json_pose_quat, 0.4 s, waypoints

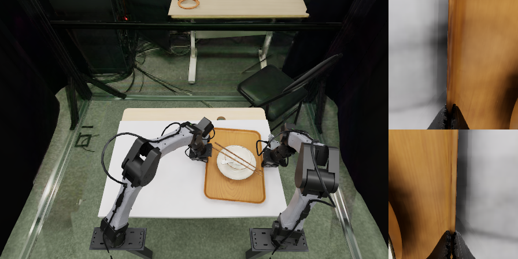R 310 -302 24, 1 36 -93, -10 -93 -36, 4. L 334 -41 25, -7 -32 -94, -8 -94 33, 5. Camera -142 -13 979, 56 3 -83, 1 -100 -3
{"right": {"position": [0.310, -0.302, 0.024], "rotation": [0.184, -0.982, 0.049, 0.003], "gripper": 0.004}, "left": {"position": [0.334, -0.041, 0.025], "rotation": [0.166, 0.985, -0.046, -0.027], "gripper": 0.005}}

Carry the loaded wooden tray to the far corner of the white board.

{"right": {"position": [0.312, -0.305, 0.050], "rotation": [0.175, -0.983, 0.051, -0.009], "gripper": 0.000}, "left": {"position": [0.336, -0.042, 0.051], "rotation": [0.173, 0.984, -0.050, -0.010], "gripper": 0.000}}
